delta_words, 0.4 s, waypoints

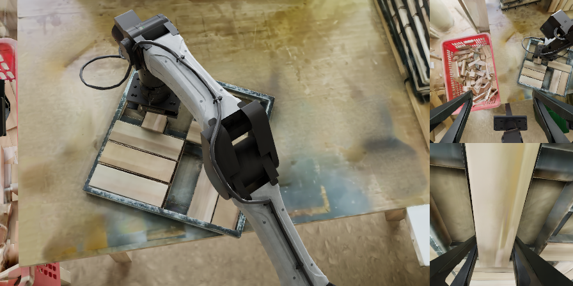R -51 836 413, 1 100 -6, 98 -2 -20, 52. L -281 531 263, -3 88 47, 100 1 3, 98. Camera 852, 8 92 39, 100 -8 0

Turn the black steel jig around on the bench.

R left 33 up 1 near 14 tipaway 1 ccw 25 tipleft 1 close 42
